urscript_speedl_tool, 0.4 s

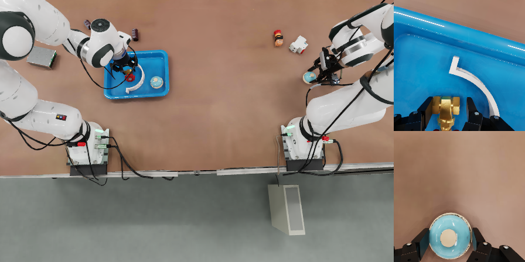R 598 1082 546, -35 94 0, -4 -2 100, 64. L -361 1076 577, 1 100 0, 95 -1 32, 50. Camera 1104, 0 97 23, 100 0 0

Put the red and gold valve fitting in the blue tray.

speedl(in_tool([0.000, 0.010, -0.005, -0.02, 0.00, -0.02]), a=5) # right
rq_move(67) # right
speedl(in_tool([0.008, 0.008, 0.024, 0.00, 0.00, 0.00]), a=5) # left
rq_move(109) # left
